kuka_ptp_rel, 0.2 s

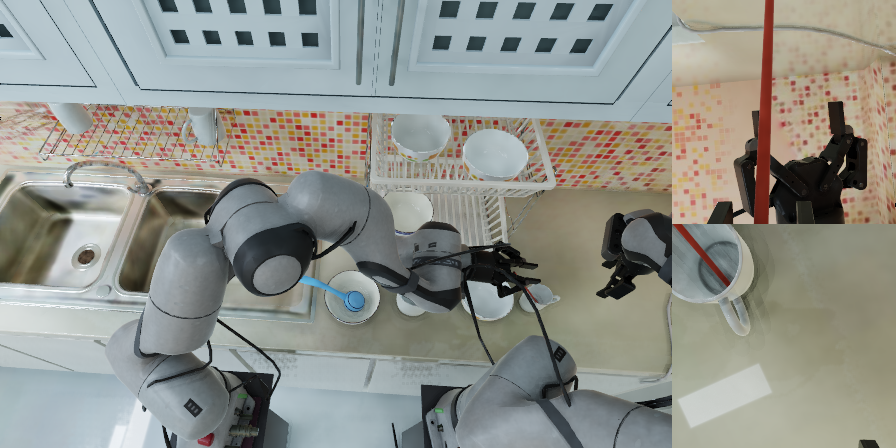R joints 48 -35 -94 -133 -38 123 -86, 328 -647 169, -1 12 -99, 90 -43 -6, 88. L joints -33 37 -33 -103 -133 148 -11, 304 -441 238, 0 -98 -20, 100 -2 9, 33. Camera -114 -17 1105, 52 5 -85, 7 -100 -2

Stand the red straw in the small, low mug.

L: PTP_REL {A1 2.61, A2 -4.23, A3 -0.76, A4 -5.57, A5 -0.39, A6 -2.17, A7 -0.37}
L: GRIP(50.5)
